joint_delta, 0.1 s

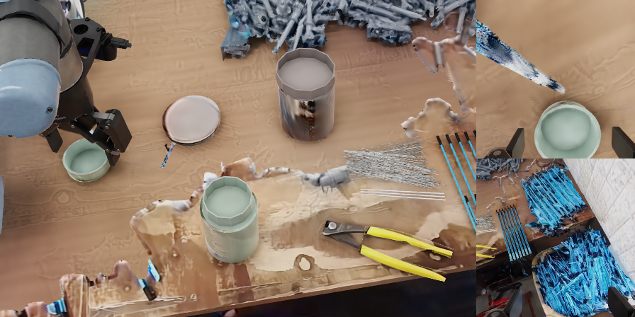R joints -71 -53 -112 -78 81 17, 372 -361 429, 47 0 -88, 0 -100 0, 88. L joints -69 -118 -104 -48 90 26, 599 396 25, 0 0 -100, -9 -100 0, 88. Camera 139 31 743, 56 17 -81, 22 -97 -6

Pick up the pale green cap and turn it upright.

L500492495513500500460
